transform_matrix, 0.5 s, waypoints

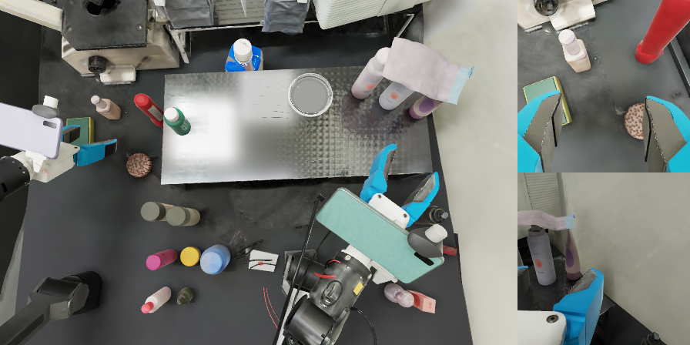R 192 -464 297, 69 -67 -26, -70 -72 0, 74. L 351 179 127, 53 -20 -83, -38 -93 -2, 82. Camera 120 -193 855, 15 0 -99, -10 -100 -1
right matrix: 0.186 -0.696 0.693 0.192 -0.180 -0.718 -0.673 -0.464 0.966 0.000 -0.259 0.297; gripper: 0.074
left matrix: 0.760 -0.379 0.528 0.351 -0.323 -0.925 -0.198 0.179 0.563 -0.020 -0.826 0.127; gripper: 0.082

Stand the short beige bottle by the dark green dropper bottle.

right matrix: 0.186 -0.697 0.693 0.192 -0.181 -0.717 -0.673 -0.464 0.966 0.000 -0.260 0.297
left matrix: 0.805 -0.315 0.503 0.433 -0.270 -0.949 -0.163 0.200 0.529 -0.005 -0.849 0.085
